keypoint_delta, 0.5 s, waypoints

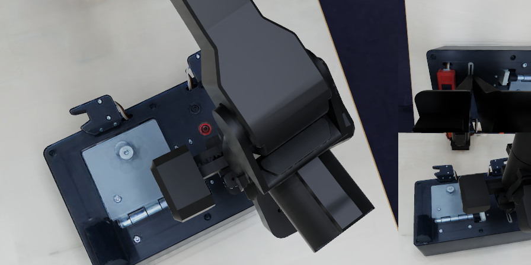R 49 668 117, 0 100 -1, -90 0 -44, 0. Camera 764, 0 98 22, 100 0 0

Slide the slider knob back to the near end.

R500488500499501502499501503
